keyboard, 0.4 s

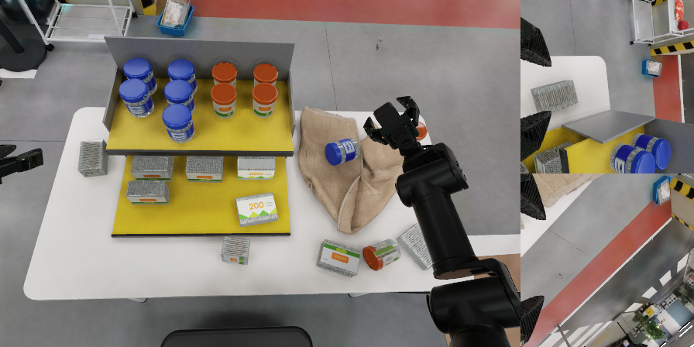R 413 727 594, 1 41 91, 71 -65 28, 87. L -482 629 354, 8 69 72, 99 1 -11, 55. Camera 866, 5 89 44, 100 -6 0

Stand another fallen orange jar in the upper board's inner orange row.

R> d35 f13 s17 i1 e12 j12
